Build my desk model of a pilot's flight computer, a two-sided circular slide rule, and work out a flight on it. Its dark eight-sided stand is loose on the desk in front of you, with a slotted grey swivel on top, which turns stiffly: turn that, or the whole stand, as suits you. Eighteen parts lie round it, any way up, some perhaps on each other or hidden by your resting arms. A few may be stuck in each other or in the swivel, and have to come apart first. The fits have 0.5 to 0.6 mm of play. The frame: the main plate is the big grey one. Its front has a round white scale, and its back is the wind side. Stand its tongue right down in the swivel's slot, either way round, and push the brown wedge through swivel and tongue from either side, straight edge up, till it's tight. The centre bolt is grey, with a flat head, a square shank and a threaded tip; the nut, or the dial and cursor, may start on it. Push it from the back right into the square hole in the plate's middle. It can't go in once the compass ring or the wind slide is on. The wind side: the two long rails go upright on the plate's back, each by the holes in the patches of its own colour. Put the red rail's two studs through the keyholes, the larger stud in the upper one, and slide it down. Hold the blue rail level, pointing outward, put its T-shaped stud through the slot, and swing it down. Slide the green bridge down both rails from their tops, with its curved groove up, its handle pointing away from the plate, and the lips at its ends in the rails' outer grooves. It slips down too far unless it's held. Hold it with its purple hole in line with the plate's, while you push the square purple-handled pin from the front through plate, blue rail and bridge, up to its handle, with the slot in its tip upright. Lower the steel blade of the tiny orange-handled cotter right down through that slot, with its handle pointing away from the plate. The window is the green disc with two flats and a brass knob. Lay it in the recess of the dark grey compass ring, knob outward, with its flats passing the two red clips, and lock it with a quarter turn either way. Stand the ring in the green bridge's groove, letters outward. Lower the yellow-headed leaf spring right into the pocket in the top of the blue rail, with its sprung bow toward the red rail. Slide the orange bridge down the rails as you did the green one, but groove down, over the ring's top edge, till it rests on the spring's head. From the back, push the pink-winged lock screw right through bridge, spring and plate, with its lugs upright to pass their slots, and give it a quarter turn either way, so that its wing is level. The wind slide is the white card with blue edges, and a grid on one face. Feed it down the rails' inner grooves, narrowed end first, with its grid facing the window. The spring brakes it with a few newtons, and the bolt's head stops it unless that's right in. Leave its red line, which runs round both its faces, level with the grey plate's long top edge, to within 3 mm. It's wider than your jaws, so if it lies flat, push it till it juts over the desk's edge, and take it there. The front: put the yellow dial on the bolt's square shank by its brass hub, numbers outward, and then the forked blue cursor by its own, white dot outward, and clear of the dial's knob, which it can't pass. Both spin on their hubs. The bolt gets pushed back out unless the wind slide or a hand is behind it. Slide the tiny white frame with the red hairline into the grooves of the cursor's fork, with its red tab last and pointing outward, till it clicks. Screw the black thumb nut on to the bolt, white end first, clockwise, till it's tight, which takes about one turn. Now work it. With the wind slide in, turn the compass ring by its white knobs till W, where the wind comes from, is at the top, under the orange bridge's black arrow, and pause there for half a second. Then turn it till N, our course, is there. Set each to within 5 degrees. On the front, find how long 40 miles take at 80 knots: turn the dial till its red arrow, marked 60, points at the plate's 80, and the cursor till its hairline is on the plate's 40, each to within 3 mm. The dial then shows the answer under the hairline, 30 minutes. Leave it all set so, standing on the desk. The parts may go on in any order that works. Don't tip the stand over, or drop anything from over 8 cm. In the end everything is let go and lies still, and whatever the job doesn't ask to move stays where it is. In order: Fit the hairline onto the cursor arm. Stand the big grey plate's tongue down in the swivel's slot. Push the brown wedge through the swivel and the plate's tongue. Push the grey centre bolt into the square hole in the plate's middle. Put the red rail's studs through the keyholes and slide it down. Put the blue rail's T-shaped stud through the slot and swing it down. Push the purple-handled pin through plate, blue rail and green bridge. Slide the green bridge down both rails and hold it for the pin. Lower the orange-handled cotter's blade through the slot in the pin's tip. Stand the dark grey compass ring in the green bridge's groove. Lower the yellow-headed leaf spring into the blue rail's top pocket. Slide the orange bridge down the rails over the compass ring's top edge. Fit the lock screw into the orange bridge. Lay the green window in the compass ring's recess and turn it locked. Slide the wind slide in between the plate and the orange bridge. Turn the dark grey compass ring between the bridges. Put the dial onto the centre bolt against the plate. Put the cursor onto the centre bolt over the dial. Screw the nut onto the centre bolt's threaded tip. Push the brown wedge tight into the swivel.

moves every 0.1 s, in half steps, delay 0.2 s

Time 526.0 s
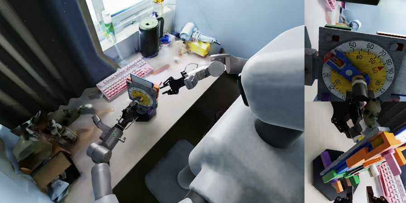C559 R511661363413547485457442569021e648615371 L479666346548502588486402510024e474645214

L504496501497500490490
L504498501500500498490e493494497
L504500501503500510490
L504500501501500506490
L504498501500500498490
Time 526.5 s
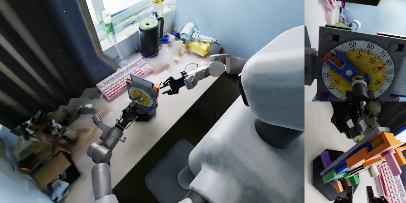C559 R511661363413547485457442569021e648615371 L480666346548502588487401510024e474645214

L502502500497500494490
L502502500497500494490
L500502502500500502490
L500502502505500509490
L498500502502500502490
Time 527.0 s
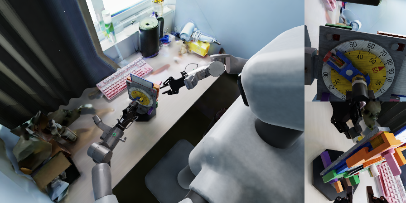C559 R511661363413547485457442569021e648615371 L480666346548502588485402511024e474644214

L498498502497500490490
L500498502497500494490
L501498504500500502490
L502498502
L502498502
